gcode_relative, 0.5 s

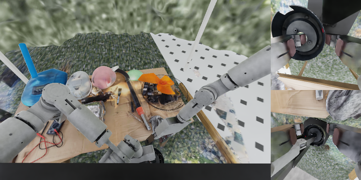R 290 -124 734, -10 32 -94, 27 -90 -33, 100. L 189 -60 621, -1 -17 -99, -19 97 -17, 62. Base. Head 0 50. Camera 62 -2 1522, 64 0 -76, 0 -100 0

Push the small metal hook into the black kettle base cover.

T1 G91 G1 X21.4 Y1.6 Z-0.1 A0.0 B-0.1 C0.3 S100.5
T2 G91 G1 X0.0 Y0.0 Z0.0 A0.0 B0.0 C0.0 S61.1
